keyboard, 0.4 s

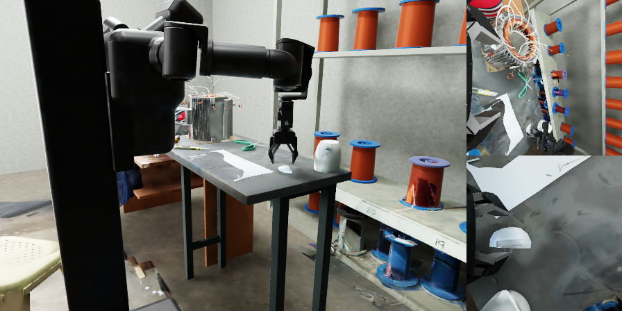R 190 355 1227, 0 100 0, 100 0 2, 68. L -266 8 1600, 82 55 14, 17 0 -99, 107. Camera 388, 0 26 97, 100 0 0

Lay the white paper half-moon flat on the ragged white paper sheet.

R> d4 f6 x8
